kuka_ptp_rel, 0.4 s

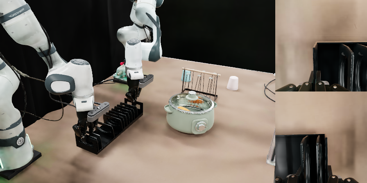R joints 33 -17 9 -173 5 156 40, 236 -332 94, 1 0 -100, -8 -100 0, 41. L joints -25 23 -37 -126 24 142 -74, 266 44 96, 1 0 -100, -7 -100 0, 4. Camera 873 -1074 761, -42 80 -42, 89 46 0

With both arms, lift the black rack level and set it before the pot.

R: PTP_REL {A1 2.09, A2 -3.52, A3 2.14, A4 5.54, A5 0.95, A6 -9.05, A7 3.48}
R: GRIP(0.8)
L: PTP_REL {A1 6.33, A2 -10.51, A3 -4.75, A4 -6.40, A5 -9.54, A6 -1.32, A7 7.99}
L: GRIP(0.0)
